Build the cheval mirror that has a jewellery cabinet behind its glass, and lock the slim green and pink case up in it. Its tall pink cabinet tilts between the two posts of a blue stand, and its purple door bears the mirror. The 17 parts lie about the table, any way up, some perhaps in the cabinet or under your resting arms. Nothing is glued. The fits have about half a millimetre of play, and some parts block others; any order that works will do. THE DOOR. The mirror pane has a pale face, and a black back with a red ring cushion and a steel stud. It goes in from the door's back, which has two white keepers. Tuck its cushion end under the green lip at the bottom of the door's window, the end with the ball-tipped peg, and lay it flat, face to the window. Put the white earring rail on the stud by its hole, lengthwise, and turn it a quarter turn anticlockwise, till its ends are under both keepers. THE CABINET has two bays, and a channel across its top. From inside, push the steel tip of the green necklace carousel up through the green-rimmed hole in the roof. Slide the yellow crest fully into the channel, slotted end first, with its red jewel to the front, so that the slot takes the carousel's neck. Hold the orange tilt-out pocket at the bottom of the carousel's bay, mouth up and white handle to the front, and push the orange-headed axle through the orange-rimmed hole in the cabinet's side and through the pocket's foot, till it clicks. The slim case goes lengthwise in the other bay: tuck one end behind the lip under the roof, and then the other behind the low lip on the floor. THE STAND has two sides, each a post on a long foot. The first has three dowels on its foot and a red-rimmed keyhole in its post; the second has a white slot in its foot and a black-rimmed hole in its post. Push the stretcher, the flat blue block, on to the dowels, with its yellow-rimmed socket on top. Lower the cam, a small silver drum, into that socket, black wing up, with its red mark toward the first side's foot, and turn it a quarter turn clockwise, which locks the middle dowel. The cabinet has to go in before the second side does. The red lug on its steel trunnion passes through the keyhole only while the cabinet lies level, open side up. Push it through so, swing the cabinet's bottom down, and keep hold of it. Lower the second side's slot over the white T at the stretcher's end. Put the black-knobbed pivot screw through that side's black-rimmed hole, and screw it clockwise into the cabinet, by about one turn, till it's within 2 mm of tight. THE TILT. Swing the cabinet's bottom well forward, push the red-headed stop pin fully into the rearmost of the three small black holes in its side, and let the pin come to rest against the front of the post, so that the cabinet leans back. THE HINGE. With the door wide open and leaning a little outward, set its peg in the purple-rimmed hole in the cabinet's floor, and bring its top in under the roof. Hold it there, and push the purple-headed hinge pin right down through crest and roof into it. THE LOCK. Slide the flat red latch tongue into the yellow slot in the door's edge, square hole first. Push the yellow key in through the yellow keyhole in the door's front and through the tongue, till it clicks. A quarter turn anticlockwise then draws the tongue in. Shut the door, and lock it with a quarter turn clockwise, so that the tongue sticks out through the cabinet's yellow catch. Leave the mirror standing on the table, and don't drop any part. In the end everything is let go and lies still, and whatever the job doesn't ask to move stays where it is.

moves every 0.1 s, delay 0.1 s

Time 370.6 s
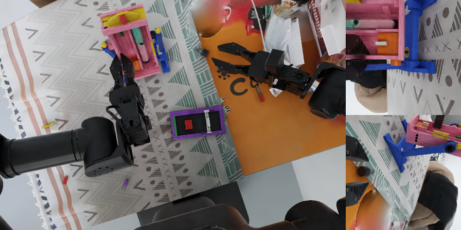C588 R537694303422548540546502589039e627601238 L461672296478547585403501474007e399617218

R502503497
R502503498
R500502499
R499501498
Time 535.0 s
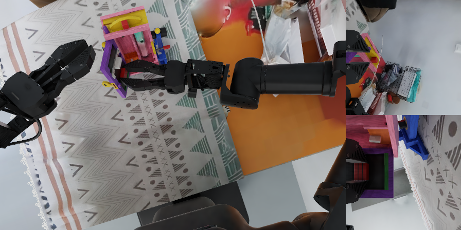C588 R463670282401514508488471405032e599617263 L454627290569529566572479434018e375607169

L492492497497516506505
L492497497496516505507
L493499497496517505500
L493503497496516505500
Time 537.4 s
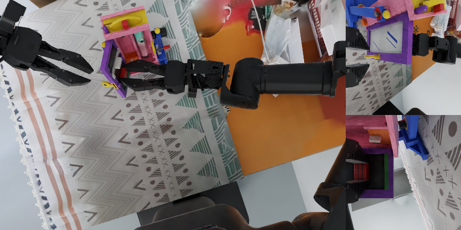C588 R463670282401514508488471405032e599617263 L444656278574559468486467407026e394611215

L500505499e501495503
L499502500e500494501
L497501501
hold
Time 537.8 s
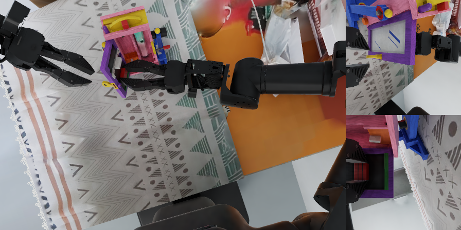C588 R463670282401514508488471405032e599617263 L445657278574559468486467407026e394610216

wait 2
L507505498498500501500
L513510496497500501500
L516511494496501501500
L509507495
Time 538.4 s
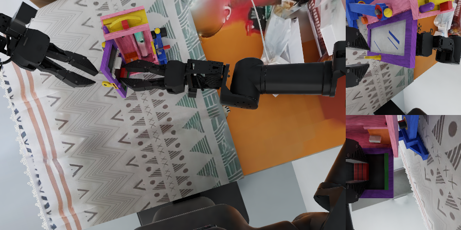C588 R463670282401514508488471405032e599617263 L448660277573559466487463408026e395610216

L508505497
L508505497e499495501
L508506496e499494501
L503505496
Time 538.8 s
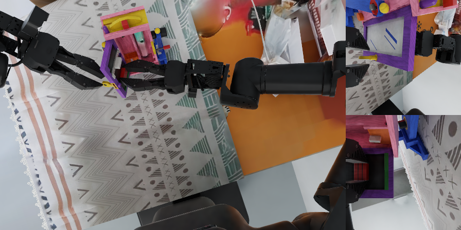C588 R463670282401514508488471405032e599617263 L451662276573559465486462408026e395610217

L504504497
L505503498
L506504497
L506504497
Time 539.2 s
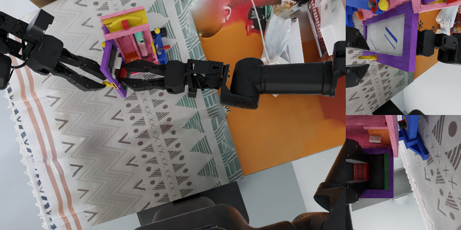C588 R463670282401514508488471405032e599617263 L453663275573559465486463408026e394609217

L503503497
L501501499e501496502
L501501499499500500474e501495502
L500501500499500501474
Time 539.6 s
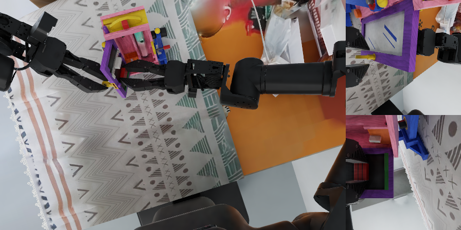C588 R463670282401514508488471405032e599617263 L453664274573559464486462409018e394609216

L501500500500500500483
L500500500500500500495
L500500500500500500495
L500499500500500500495
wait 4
R500500500500500500514
R500500500500500500511
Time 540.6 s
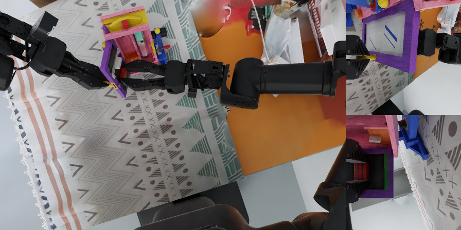C588 R463671282401514508488471405032e599617263 L453664274573559464486462409006e394608217

R500500500500500500509
R498491504
R498491504
R498494503
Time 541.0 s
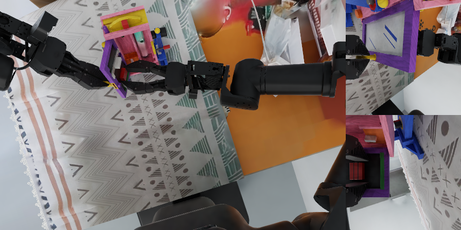C588 R463672281401515508488471405041e599617263 L453664274573559464486462409006e394608217

R499497502
R511497500
R522495499
R531496500
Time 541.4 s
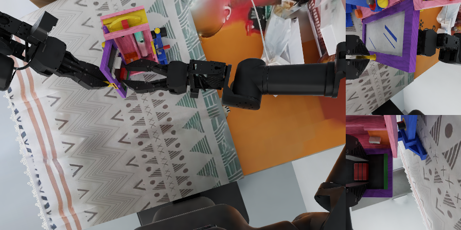C588 R467670282401514508488471405041e602616261 L453664274573559464486462409006e394608217

R535496502
R532497503
R532497505
R534496505
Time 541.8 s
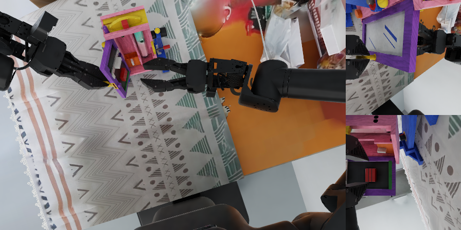C588 R481669282401514508489471405041e611612255 L453664274573559464486462409006e394608217

R534497508
R533497507
R533497507
R532499508
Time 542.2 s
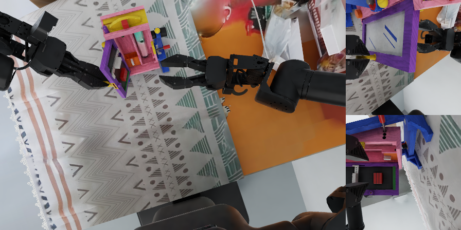C588 R494668285401514507489471405041e618608249 L453664274573559464486462409006e394608217

R520499506
R516499505
R516498504
R517499505
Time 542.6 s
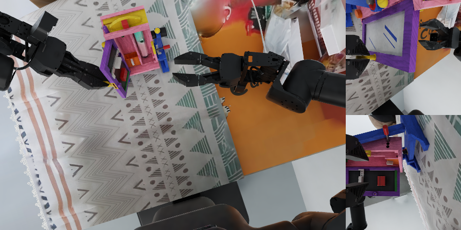C588 R502667286401514508489471405041e622606246 L453664274573559464486462409006e394608217

R513499504
R510499503
R508499503
R508500502
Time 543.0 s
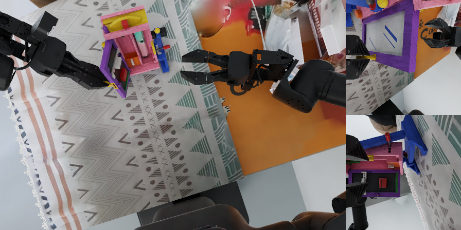C588 R506667287401514508488471405041e624605243 L453664274573559464486462409006e394608217

R507500502
R507500502
R507499502
R505499502
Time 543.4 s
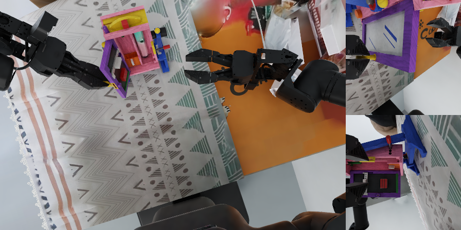C588 R509667288401514508488471405041e624604242 L453664274573559464486462409006e394608217

R502500501
hold
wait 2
R505503502
R509505504
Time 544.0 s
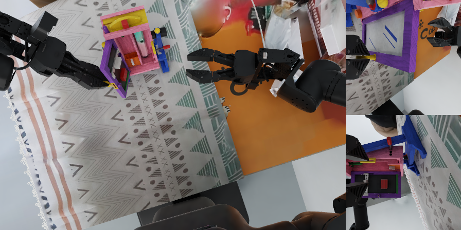C588 R510667288401514508488471405041e625604242 L453664274573559464486462409006e394608217

R510506504
R507505503
R506504502
R505504501
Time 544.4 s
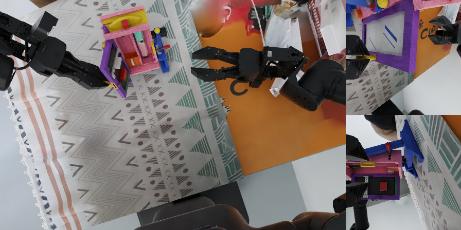C588 R514669290401514508488471405041e625605242 L453664274573559464486462409006e394608217

R505504501
R505504502
R503503501
hold
